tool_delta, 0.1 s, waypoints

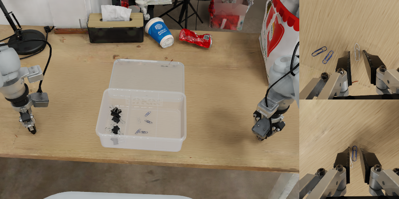R 373 853 585, 6 100 6, -72 0 69, 17. L -371 852 608, -1 100 0, 42 0 -91, 18. Camera 865, 1 75 66, 100 -1 0

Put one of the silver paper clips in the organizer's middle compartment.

R500501505499499500498 L501500507500501501497
